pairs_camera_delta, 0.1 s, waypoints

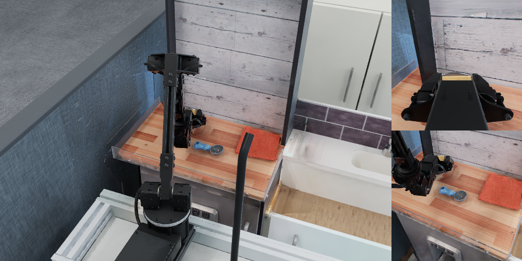R -19 -46 1225, 11 -45 89, 99 6 -9, 46. Camera 767, -1 -78 -62

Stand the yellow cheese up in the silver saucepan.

position x=-2 y=-1 z=+1 rotation rx=+0.5 ry=-0.6 rz=-0.6 grip=+1
